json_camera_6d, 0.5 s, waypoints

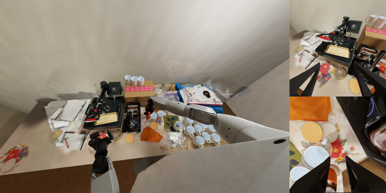R 52 190 956, -9 71 70, -86 -41 31, 42. L -312 265 587, -42 -41 81, 89 -36 28, 89. Base. Head -25 54. Camera 991, -1 -59 -80
{"right": {"position": [0.052, 0.190, 0.956], "rotation": [-0.504, 0.572, -0.648, -0.859, -0.409, 0.308], "gripper": 0.042}, "left": {"position": [-0.312, 0.265, 0.587], "rotation": [-0.178, -0.836, -0.519, 0.888, -0.364, 0.281], "gripper": 0.089}, "base": [0.000, 0.000, 0.000], "head": [-0.438, 0.938]}

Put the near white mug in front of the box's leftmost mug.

{"right": {"position": [0.081, 0.172, 0.905], "rotation": [-0.730, 0.398, -0.555, -0.663, -0.608, 0.437], "gripper": 0.042}, "left": {"position": [-0.312, 0.265, 0.587], "rotation": [-0.179, -0.837, -0.518, 0.888, -0.364, 0.281], "gripper": 0.089}, "base": [0.000, 0.000, 0.001], "head": [-0.438, 0.938]}
